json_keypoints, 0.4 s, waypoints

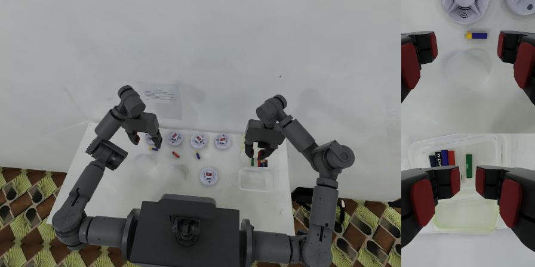R 502 -299 78, 0 1 -100, 9 100 1, 33. L 514 295 90, 7 -1 -100, -14 -99 0, 106. Camera -135 -40 1271, 53 4 -85, 9 -100 1
{"right": {"points": [502.2, -300.3, 197.7, 499.6, -325.8, 77.5, 504.5, -272.6, 78.0]}, "left": {"points": [505.0, 296.3, 209.9, 505.0, 233.0, 90.0, 522.1, 357.9, 90.3]}}

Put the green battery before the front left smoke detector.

{"right": {"points": [502.4, -300.4, 197.9, 500.0, -323.8, 77.7, 504.5, -274.7, 78.1]}, "left": {"points": [505.0, 296.4, 209.7, 505.0, 233.2, 89.8, 522.1, 358.0, 90.2]}}
